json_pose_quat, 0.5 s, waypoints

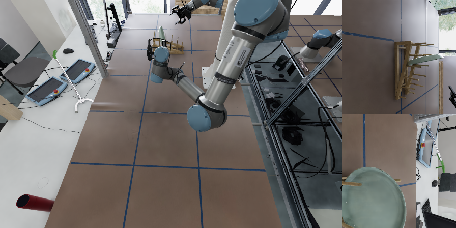R 401 -399 304, 84 0 -55, 55 0 84, 88. L 439 103 321, -1 -84 -54, 0 -54 84, 88. Camera 369 1106 1013, 2 -57 -82, -100 -3 0
{"right": {"position": [0.401, -0.399, 0.304], "rotation": [0.337, 0.624, 0.620, 0.336], "gripper": 0.088}, "left": {"position": [0.439, 0.103, 0.321], "rotation": [0.479, 0.878, -0.003, -0.003], "gripper": 0.088}}

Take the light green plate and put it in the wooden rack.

{"right": {"position": [0.399, -0.398, 0.305], "rotation": [0.338, 0.622, 0.621, 0.337]}, "left": {"rotation": [0.482, 0.876, -0.004, -0.003], "gripper": 0.087}}
